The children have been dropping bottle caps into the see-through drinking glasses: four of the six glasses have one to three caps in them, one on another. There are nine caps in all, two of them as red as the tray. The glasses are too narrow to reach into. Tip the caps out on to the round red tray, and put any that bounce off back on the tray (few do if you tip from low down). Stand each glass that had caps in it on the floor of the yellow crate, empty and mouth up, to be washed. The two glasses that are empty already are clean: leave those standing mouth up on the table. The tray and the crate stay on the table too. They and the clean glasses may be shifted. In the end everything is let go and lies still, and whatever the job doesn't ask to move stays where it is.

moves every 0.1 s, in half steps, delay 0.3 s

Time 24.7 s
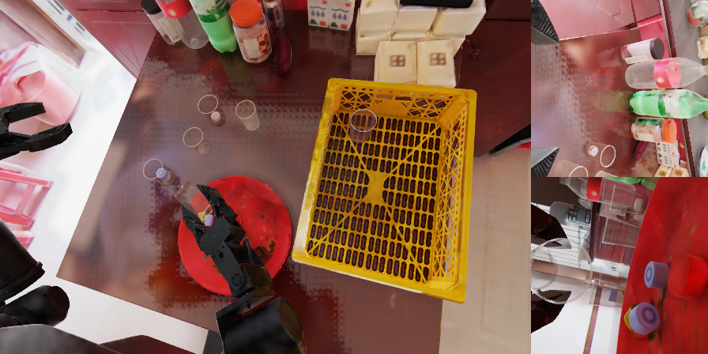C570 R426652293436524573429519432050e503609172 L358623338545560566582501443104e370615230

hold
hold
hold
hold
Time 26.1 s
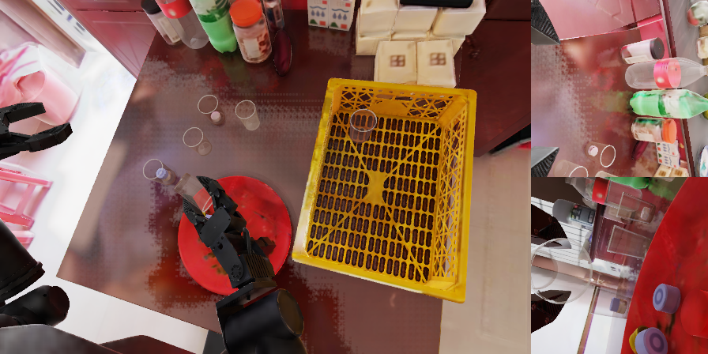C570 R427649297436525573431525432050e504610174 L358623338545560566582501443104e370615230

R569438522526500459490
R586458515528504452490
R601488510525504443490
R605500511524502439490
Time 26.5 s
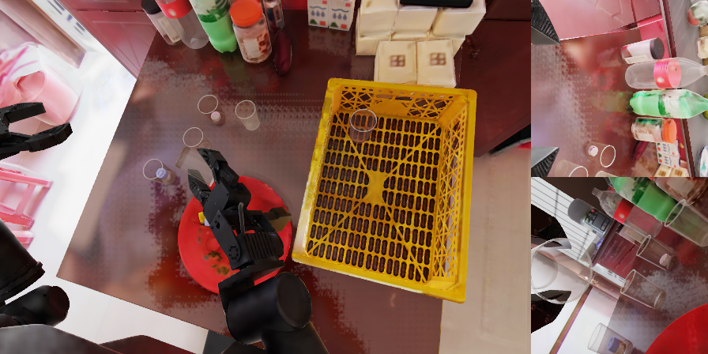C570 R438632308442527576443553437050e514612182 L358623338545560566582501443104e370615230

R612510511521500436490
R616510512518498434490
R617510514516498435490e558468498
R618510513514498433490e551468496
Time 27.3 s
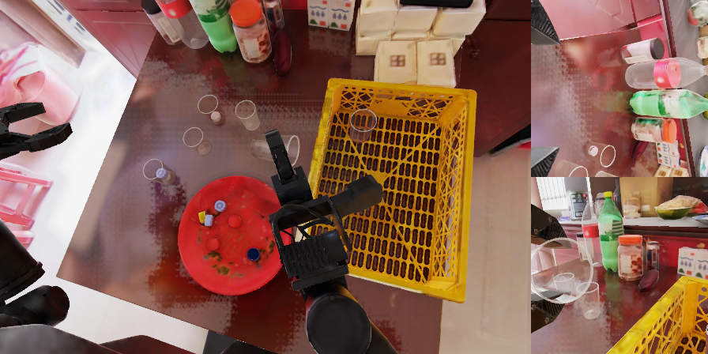C570 R482631314473541587515591462050e540600183 L358623338545560566582501443104e370615230

R618520513498492436490
R618528513494490437490e539458512
R618534511490490438490e533462513
R620536511491490440490
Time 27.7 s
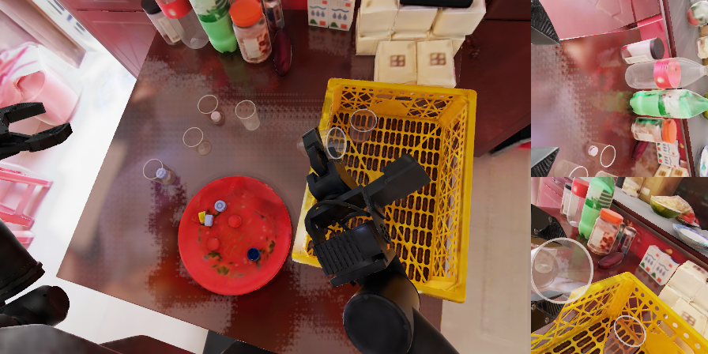C570 R505635315490549587558574465050e553590186 L358623338545560566582501443104e370615230

R618536511487488441490
R618536511484488444490
R606538513485488450490
R593546512485488456490
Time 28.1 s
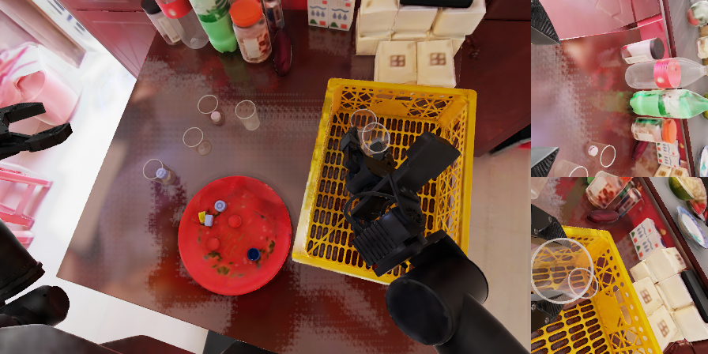C570 R528642317505556583586539468050e560582189 L358623338545560566582501443104e370615230

R563562509490492472490
R542568507495496483490e477540507
R515578500496498495490e467552501
R508576498
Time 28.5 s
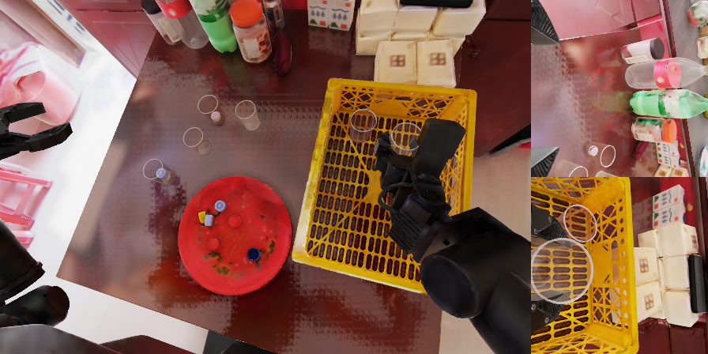C570 R547652319517561578597505475050e563579194 L358623338545560566582501443104e370615230

R506558498
R501544498
R503522503
R502514501
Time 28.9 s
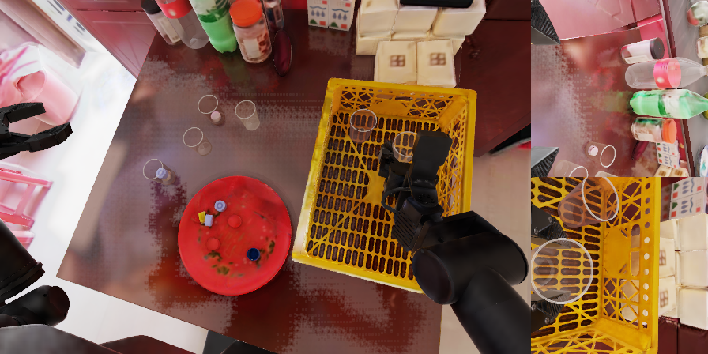C570 R550666319518562577597500477050e558586195 L358623338545560566582501443104e370615230

R503504503
hold
hold
hold
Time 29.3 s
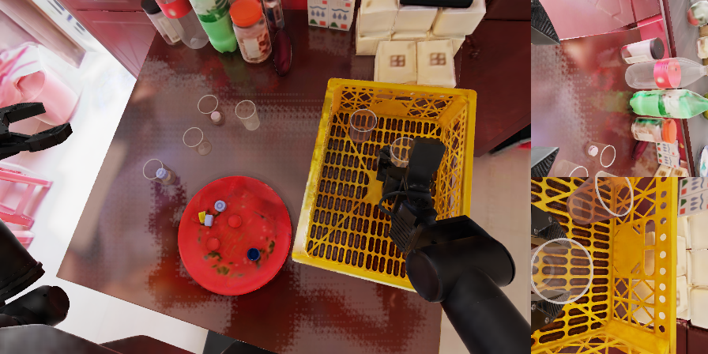C570 R551671319518562576597500477050e556589196 L358623338545560566582501443104e370615230

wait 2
R500498500500502500521 L500500500500500500489
R500498500500502500521 L500500500500500500489
R500500500500500500518 L500500500500500500491
R500500500500500500508
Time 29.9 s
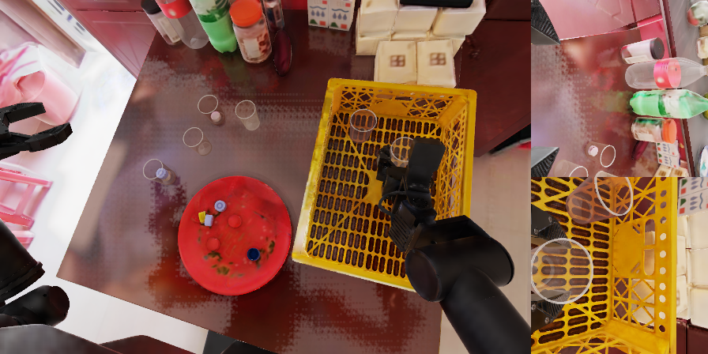C570 R551671319518562577597500477050e556589196 L358623338545560566582501443104e370615230

hold
hold
hold
hold
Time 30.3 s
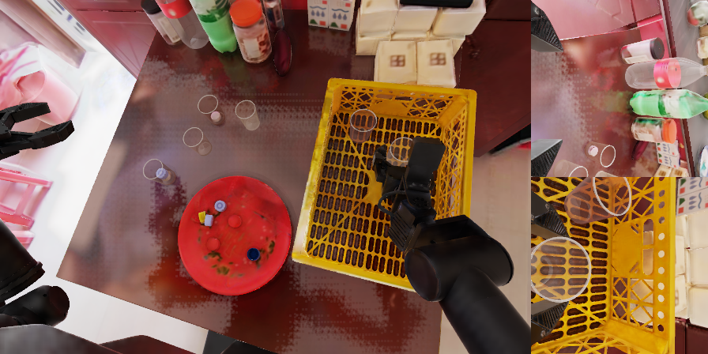C570 R551670320519561577597500476069e556590196 L358623338545560566582501443093e370615230

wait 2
R498478492 L511516488498512501500
R496454487 L524534476496526501500
R505430480 L527550463495532504500e456484457
R509420472 L527554459495534504500e444478452
R525416465 L529566450493540506500
R536418460 L533568451493542506500
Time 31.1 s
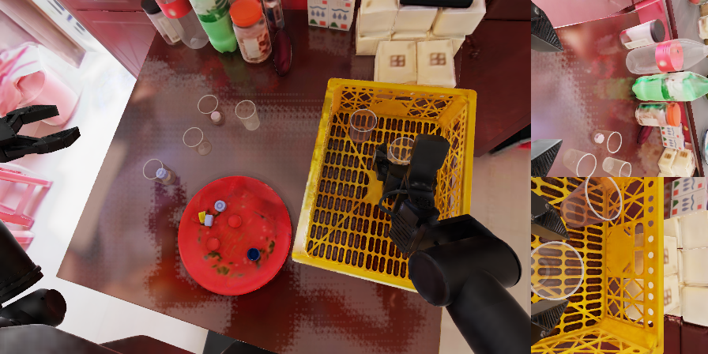C570 R550666319519561577597501475070e558587195 L361625336551560561576501435093e369615229

R553420453e549360490 L535566450493542506500e441470478
R560424447e548298544 L536564452493544506500e433464484
R562436442495496497500 L529566448492542509500
R562446436492494494500 L528560454495538506500
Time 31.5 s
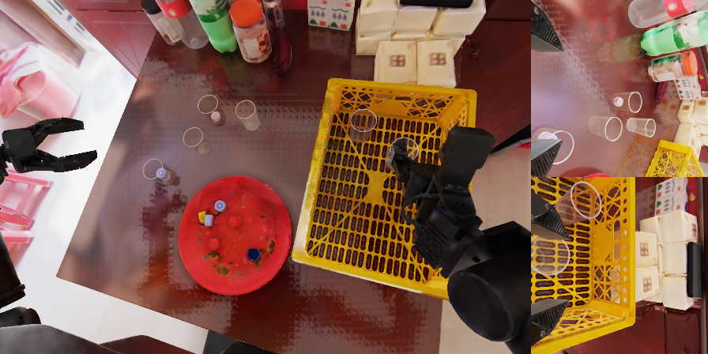C570 R556646312519561577597502475070e568564192 L370638327566563541552502414093e359611222

R562454434492496494500 L527550463497532503500e459476508
R561450447 L522542469497528503500e455472509
R546460466 L511534472495522506500
R531472478 L508526479497516503500
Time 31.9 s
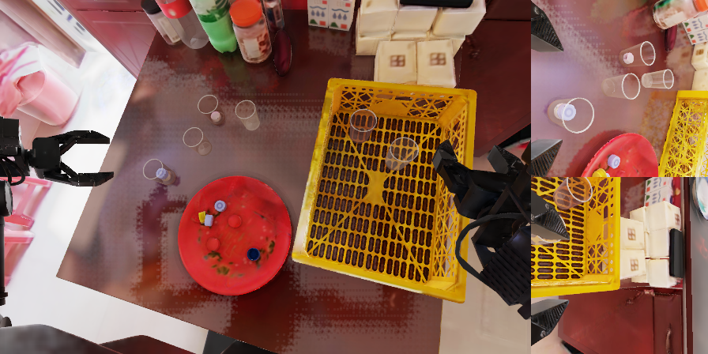C570 R569631302518561577597502476070e572526204 L377649318572566520525501403093e350606221

R511488488 L505512490501508502500
R503494497 Le486490502
R499500498 Le485490500
L499502496
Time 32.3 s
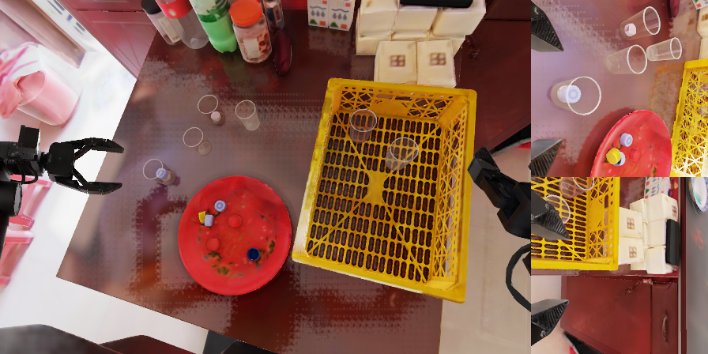C570 R577624296519562576597500476070e568513205 L379655313573568508511500401093e345603223

hold
hold
hold
L515514500
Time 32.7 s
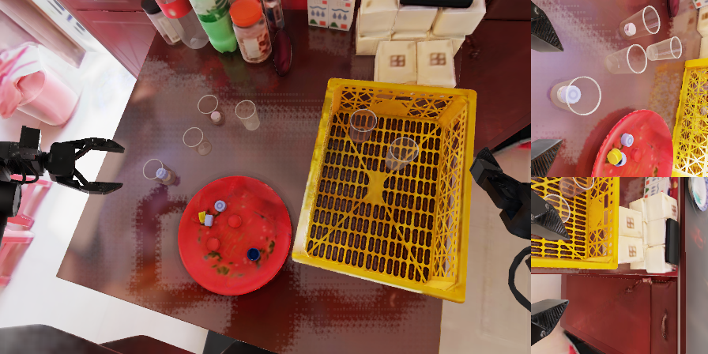C570 R577624295519562576597500476070e568513205 L379655313572568509511501401093e343602223

L528530502
L545544504
L552550506
L554548505e517514514
L550544506e517512514
L538536503
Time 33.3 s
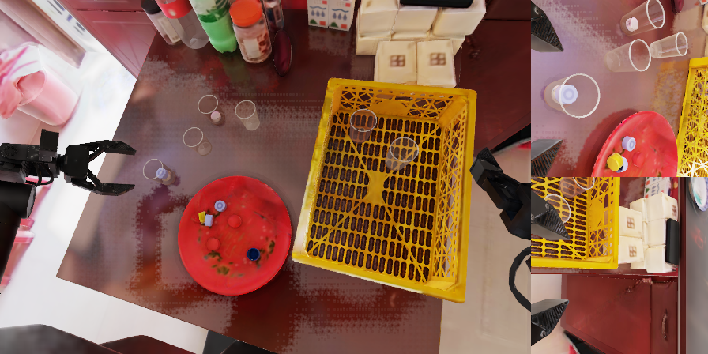C570 R577624295519562576597500476070e568513205 L385662313572569508511501401093e345604224

L530526504
L520516505
L514510504
L507504504
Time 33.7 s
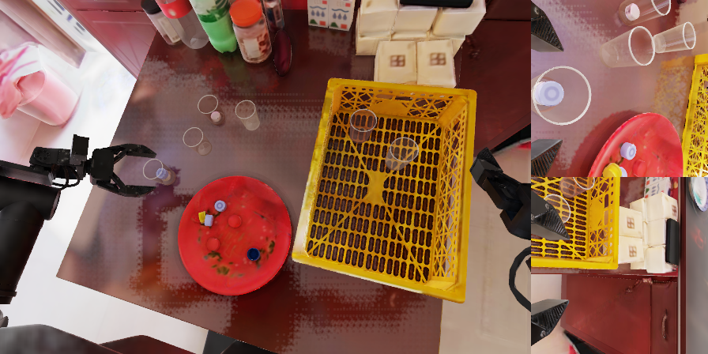C570 R577624295519562576597500476070e568513205 L394671314572569508511500401093e348606225

L505502503
hold
hold
hold
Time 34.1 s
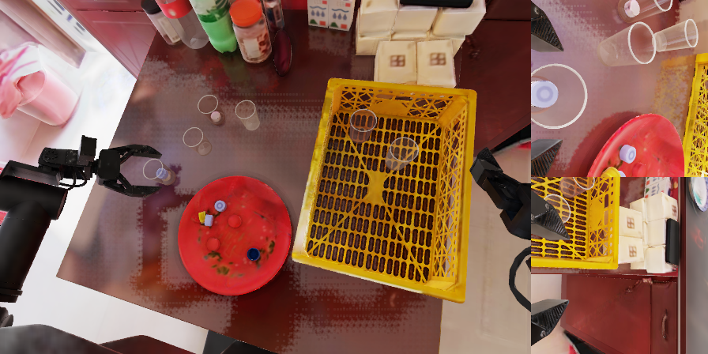C570 R577624295519562576597500476070e568513205 L396673314572569508511500401093e350607226

L502500501500500500460
L500500500500500500460
L500500500500500500460
L500500500500500500460
L500500500500500500470
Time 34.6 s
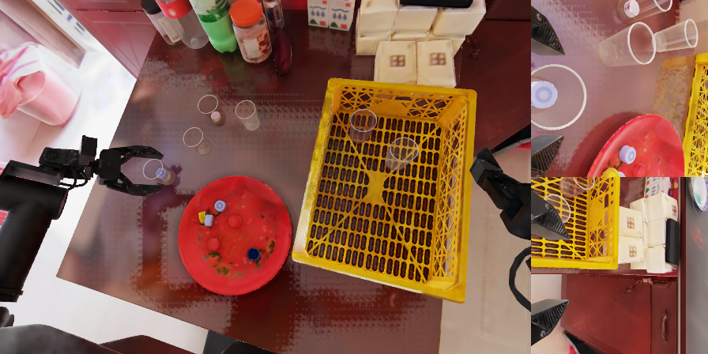C570 R577624295519562576597500476070e568513205 L396673315572569508511500401077e350607226

L500500500500500500478
L500500500500500500478
L500500500500500500478
hold
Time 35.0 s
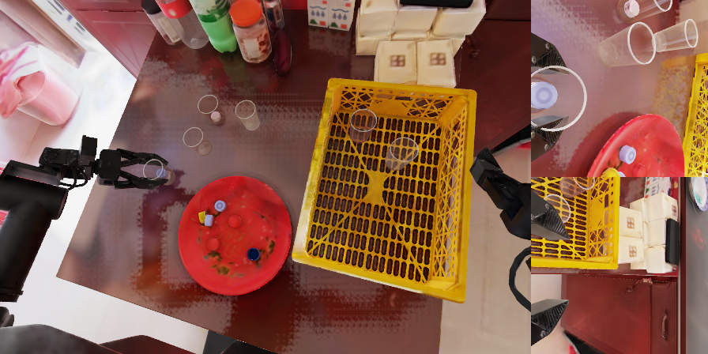C570 R577624295519562576597500476070e568513205 L396673315572569508511500401047e350607226

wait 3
L503480497498498499490
L507462494497496497490
L525450480493488490490
L539450463485480486490
L562456440477472480490
L573460431473466472490
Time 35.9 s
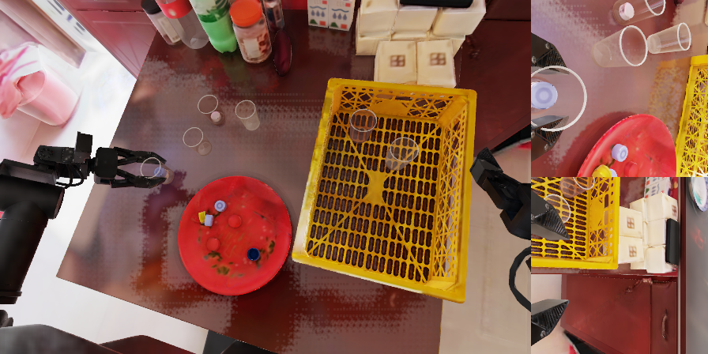C570 R577624295519562576597500476070e568513205 L397668314573567509514498401047e351607223

L581468422470464469490
L581472420468464468490
L585482419465466466490e549476411
L585490419465466465490e546466414
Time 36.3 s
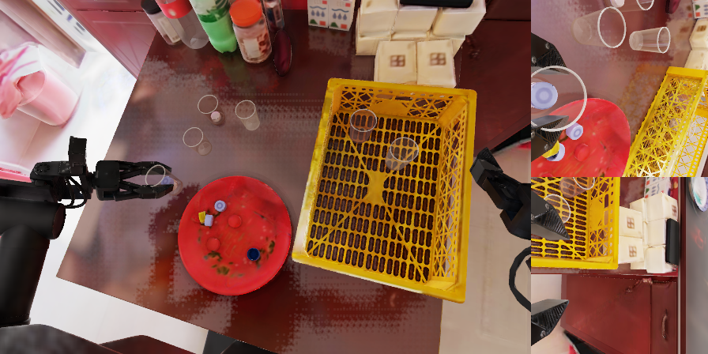C570 R577624295519562576597500476070e568513205 L408660305580559514530481406047e358608211

L582502411465470465490
L585504413464470463490
L586504416462470461490e502450437
L582510411462476463490e487450448
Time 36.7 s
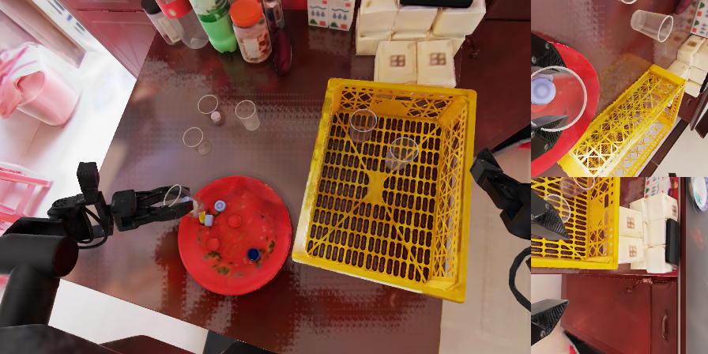C570 R577624295519562576597500476070e568513205 L427656289588541525545449427047e370603192

L579516406464480463490
L579514408463480461490
L571512423462482461490e499480482
L561512432460486462490e496492493
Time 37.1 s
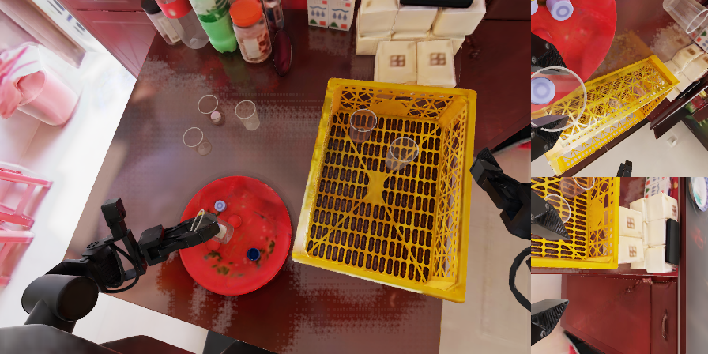C570 R577624295519562576597500476070e568513205 L444656274590523536539421452047e375595180

L537510454457490467490
L519506472454494470490
L501498496452494472490e479510514
L492496507451496475490e468512520
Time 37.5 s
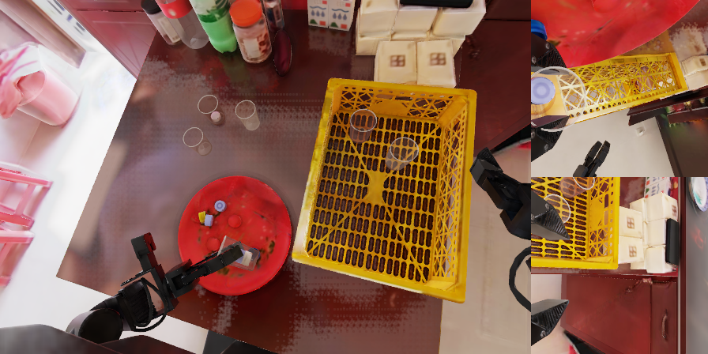C570 R577624295519562576597500476070e568513205 L457658260590509543519404481047e375592176

L488498501451500477490
L487498506454498478490
L488496508456496477490e478510517
L488492510456496477490e470508519
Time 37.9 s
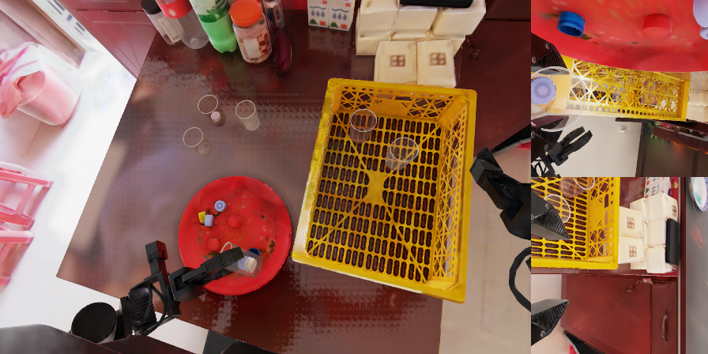C570 R577624295519562576597500476070e568513205 L458658258590507544498402519047e373594179

L489496499456500479490
L490494501458498479490
L488494503458496479490e467502516
L490494503456498479490e452498520
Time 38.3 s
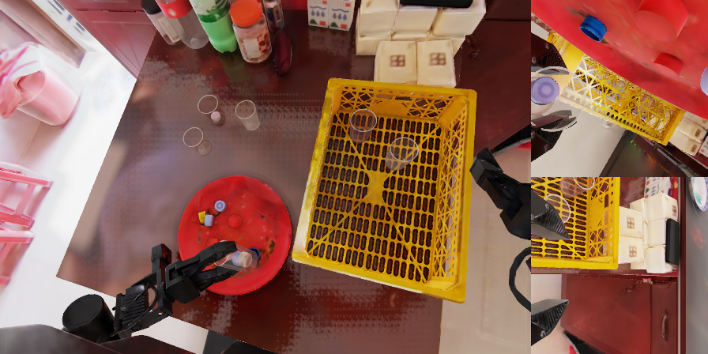C570 R577624295519562576597500476070e568513205 L456657259589507544481416550047e370596182

L494498493461502482490
L496496495466500483490
L497498497476500488490e461496518
L498498494486500494490e456496521
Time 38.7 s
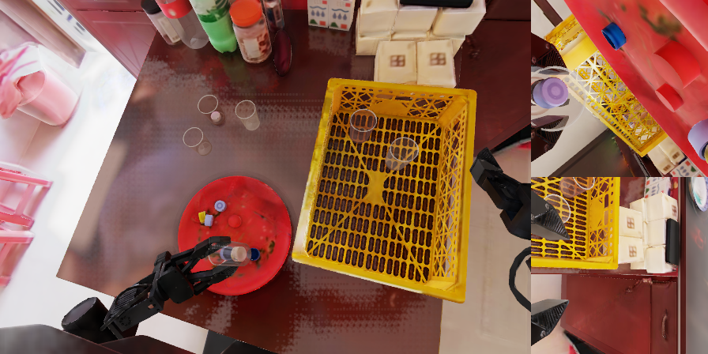C570 R577624295519562576597500476070e568513205 L454655261589507545468439573047e364596184

L500498494495504497490
L501496496
hold
L500496500
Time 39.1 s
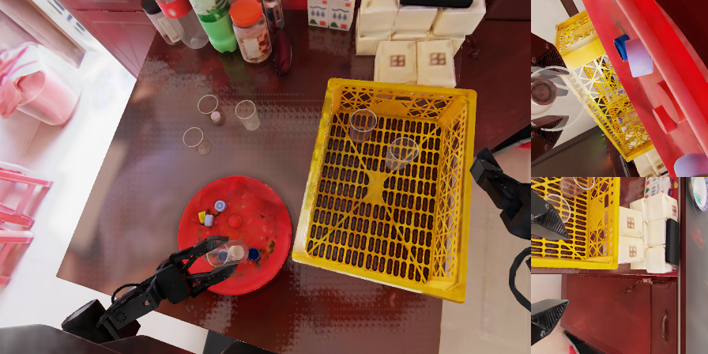C570 R577624295519562576597500476070e568513205 L453655261589507545463454581047e359595187

L500496500
L500496500
L500496500
L500496500
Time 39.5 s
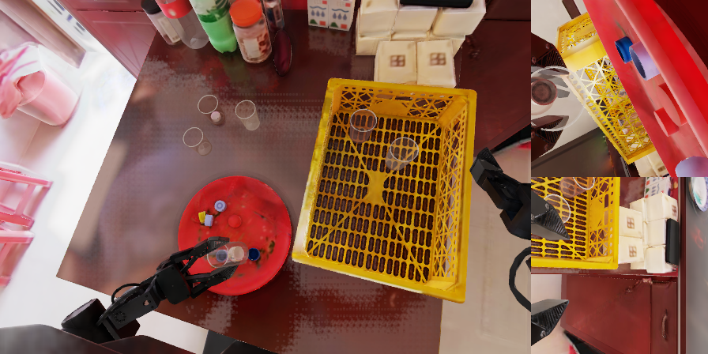C570 R577624295519562576597500476070e568513205 L453655260590507544464454581047e358595188

hold
hold
hold
hold
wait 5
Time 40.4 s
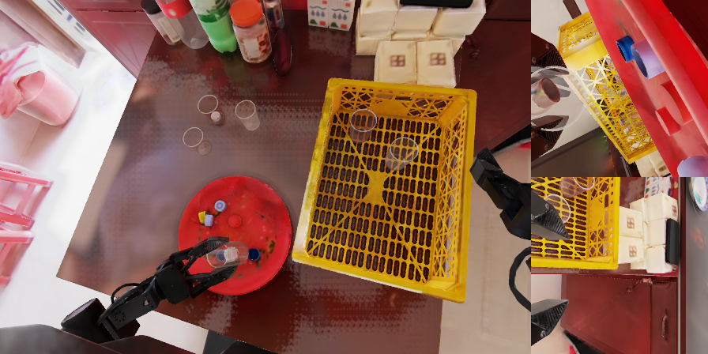C570 R577624295519562576597500476070e568513205 L453655260590507544464454581047e358595188

hold
hold
hold
hold
